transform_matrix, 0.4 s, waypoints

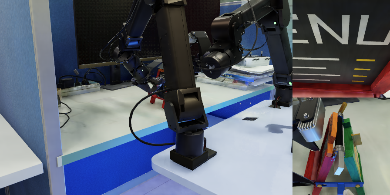R 184 70 156, 92 -19 -35, -19 -98 1, 26. L 315 94 54, -9 -64 -76, -98 17 -3, 82. Camera -294 702 267, 71 -65 -26, -68 -74 0
right matrix: 0.345 -0.195 0.918 0.184 -0.057 -0.981 -0.187 0.070 0.937 0.012 -0.350 0.156; gripper: 0.026
left matrix: -0.149 -0.985 -0.088 0.315 -0.747 0.170 -0.643 0.094 0.648 -0.030 -0.761 0.054; gripper: 0.082

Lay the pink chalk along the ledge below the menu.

left matrix: -0.149 -0.985 -0.089 0.315 -0.746 0.171 -0.644 0.098 0.649 -0.030 -0.760 0.061; gripper: 0.083
